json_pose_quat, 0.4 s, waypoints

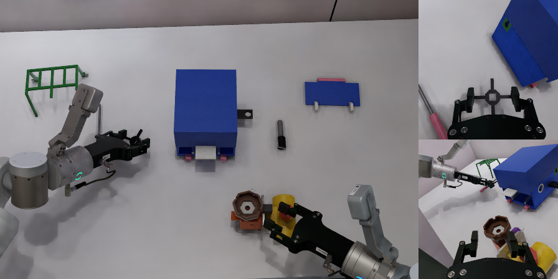R 410 -170 128, 63 75 -20, 66 -65 -39, 43. L 619 88 54, 55 -60 -58, -54 -78 31, 55. Camera 114 -25 1039, 45 -4 -89, -9 -100 0
{"right": {"position": [0.410, -0.170, 0.128], "rotation": [0.378, -0.752, -0.180, -0.509], "gripper": 0.043}, "left": {"position": [0.619, 0.088, 0.054], "rotation": [0.262, 0.867, -0.198, 0.375], "gripper": 0.055}}

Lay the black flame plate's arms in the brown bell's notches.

{"right": {"position": [0.388, -0.105, 0.118], "rotation": [0.473, -0.745, 0.061, -0.467], "gripper": 0.033}, "left": {"position": [0.555, 0.063, 0.062], "rotation": [0.423, 0.826, -0.004, 0.372], "gripper": 0.014}}
